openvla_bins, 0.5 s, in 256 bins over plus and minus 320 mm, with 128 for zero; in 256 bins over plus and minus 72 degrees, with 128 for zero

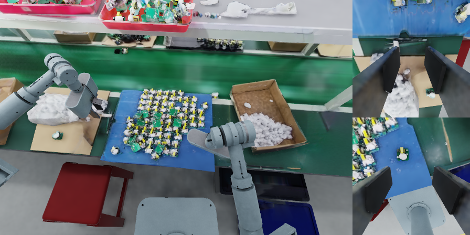R 128 122 695, 11 24 96, 91 36 -19, 62. L -364 -25 776, 0 46 89, -10 88 -46, 37. Base. Head 0 62. Camera 815, 0 -47 -88

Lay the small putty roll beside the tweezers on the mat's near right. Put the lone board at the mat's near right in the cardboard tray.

128 128 128 128 128 128 176 128 128 128 128 128 128 104 138 128 128 128 128
